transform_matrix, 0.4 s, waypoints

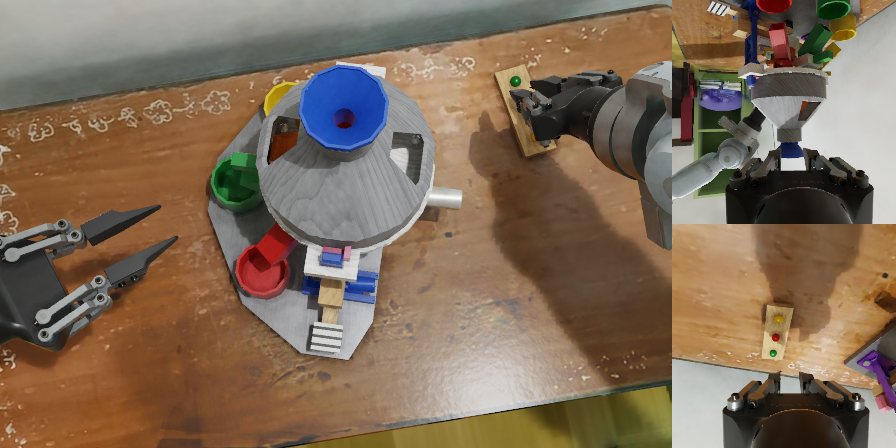R 630 -184 86, 52 26 -82, -42 91 2, 22. L 445 145 265, 50 -85 -14, 86 51 0, 27. Camera 308 -7 864, 23 2 -97, 0 -100 -2
right matrix: -0.743 -0.424 0.517 0.630 -0.336 0.906 0.260 -0.184 -0.579 0.019 -0.815 0.086; gripper: 0.022
left matrix: -0.068 0.861 0.504 0.445 0.122 0.509 -0.852 0.145 -0.990 0.003 -0.140 0.265; gripper: 0.027

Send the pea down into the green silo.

right matrix: -0.755 -0.449 0.478 0.655 -0.384 0.893 0.234 -0.198 -0.532 -0.007 -0.847 0.046
left gripper: 0.028
